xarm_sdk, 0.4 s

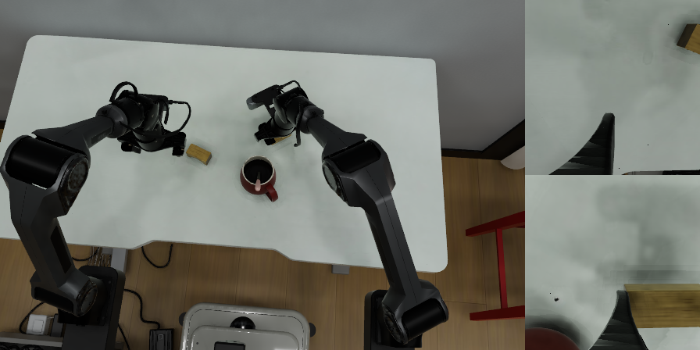R 436 -57 45, 12 7 -99, 53 -85 0, 57. L 335 219 140, 3 0 -100, -2 -100 0, 86. Camera -26 -32 1151, 30 1 -95, 7 -100 1
right.set_servo_cartesian([436.3, -57.4, 45.2, -180.0, -7.9, 32.1])
right.set_gripper_position(484)
left.set_servo_cartesian([334.7, 219.0, 140.4, -180.0, -1.9, -1.0])
left.set_gripper_position(731)

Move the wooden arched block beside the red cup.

right.set_servo_cartesian([418.3, -180.0, 49.5, -180.1, -10.0, 6.9])
right.set_gripper_position(136)
left.set_servo_cartesian([338.1, 211.2, 135.7, -180.0, -2.8, -3.2])
left.set_gripper_position(735)
